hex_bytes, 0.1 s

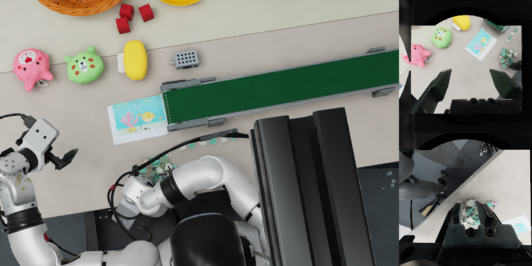R -125 1224 56, 7 99 11, -83 -1 56, 28. L -306 1085 157, 41 77 49, 77 -1 -64, 76. Camera 1240, 0 99 16, 100 0 0

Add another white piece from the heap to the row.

8008008008028017F8B63800800800800800800130
